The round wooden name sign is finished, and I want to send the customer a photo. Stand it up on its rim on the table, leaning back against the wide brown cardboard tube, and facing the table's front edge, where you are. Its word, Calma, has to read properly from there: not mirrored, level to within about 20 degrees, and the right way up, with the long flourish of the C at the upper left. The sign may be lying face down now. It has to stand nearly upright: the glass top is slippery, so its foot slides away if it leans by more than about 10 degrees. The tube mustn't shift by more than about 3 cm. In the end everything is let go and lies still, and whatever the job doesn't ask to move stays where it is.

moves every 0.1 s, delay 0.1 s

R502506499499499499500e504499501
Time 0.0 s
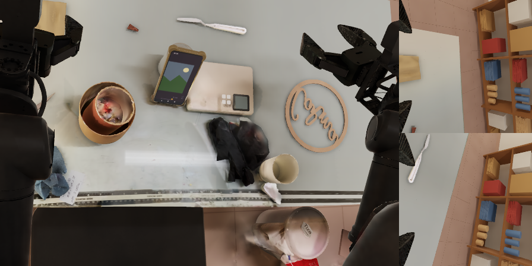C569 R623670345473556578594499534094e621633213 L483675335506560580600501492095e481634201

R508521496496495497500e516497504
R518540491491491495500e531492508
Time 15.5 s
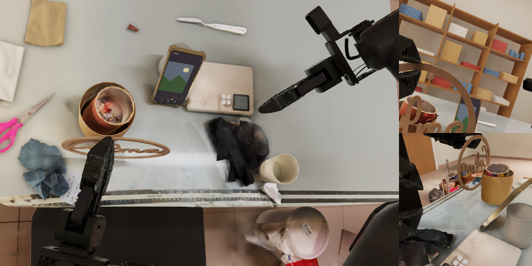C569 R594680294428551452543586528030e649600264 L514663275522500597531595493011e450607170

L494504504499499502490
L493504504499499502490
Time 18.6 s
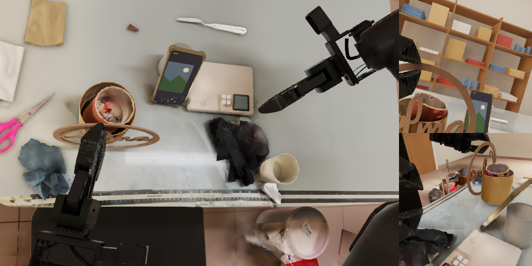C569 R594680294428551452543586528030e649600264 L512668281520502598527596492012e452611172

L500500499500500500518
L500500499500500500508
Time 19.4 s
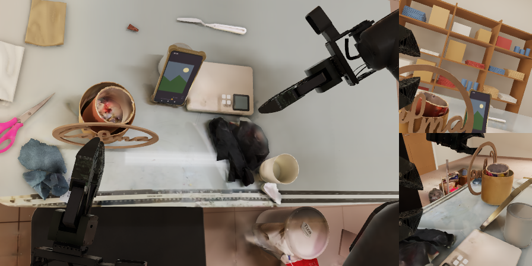C569 R594680294428551452543586528030e649600264 L511667273520501598527596493034e451608170

L499500487499500500523
L499499487499500500522
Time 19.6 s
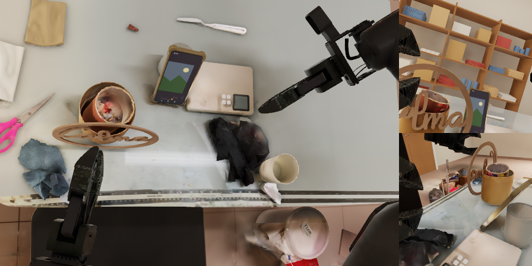C569 R594680294428551452543586528030e649600264 L511667270520502598527596493037e451606169

L499500486499500500517
L499500488500500500507
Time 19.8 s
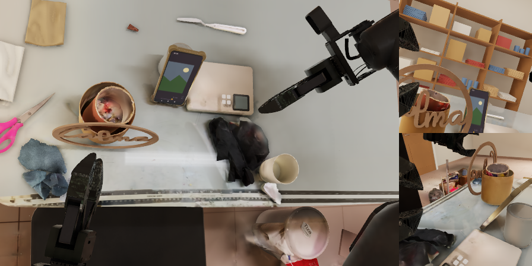C569 R594680294428551452543586528030e649600264 L510667268520502598528596492052e450605168

L499500490
L499501491
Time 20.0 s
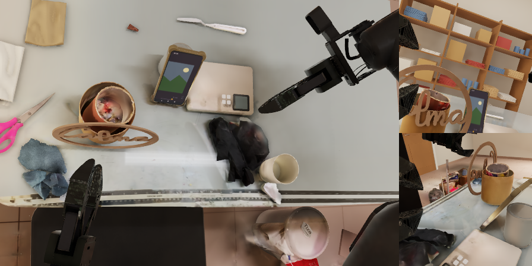C569 R594680294428551452543586528030e649600264 L510667266519502598528596493056e450604167

L499500491
L499500491
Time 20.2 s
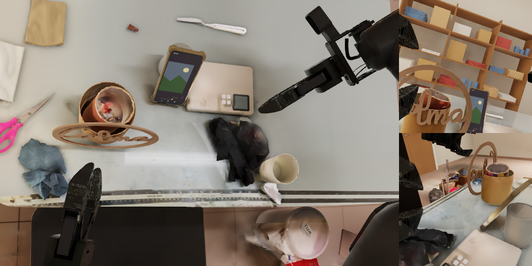C569 R594680294428551452543586528030e649600264 L510667265519502598528596493056e450603167

L500500492
L500501496
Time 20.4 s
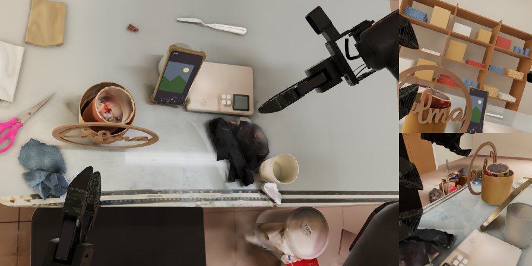C569 R594680294428551452543586528030e649600264 L510667263520502598528596493056e450603166

L500501498
hold
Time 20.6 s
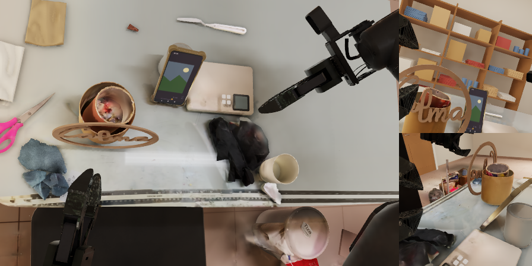C569 R594680294428551452543586528030e649600264 L510667262520502598528596492056e450603166

hold
hold
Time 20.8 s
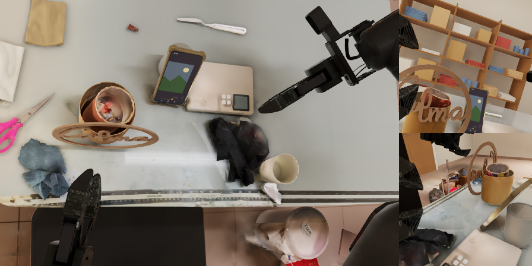C569 R594680294428551452543586528030e649600264 L510667262520502598528596492056e450603166

hold
hold
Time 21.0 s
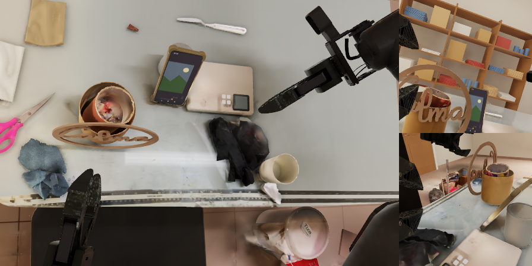C569 R594680294428551452543586528030e649600264 L510667262520502598528596492056e450603166

hold
hold
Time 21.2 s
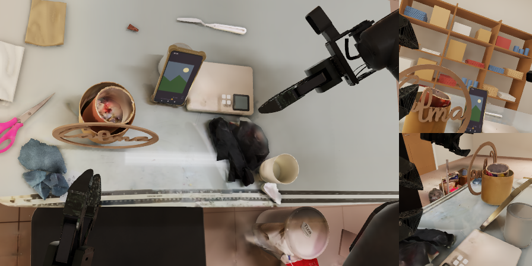C569 R594680294428551452543586528030e649600264 L510667262520502598528596492056e450602166

hold
hold
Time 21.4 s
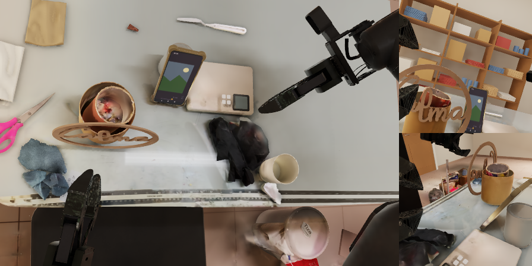C569 R594680294428551452543586528030e649600264 L510667262520502598528596492056e450602166

hold
hold
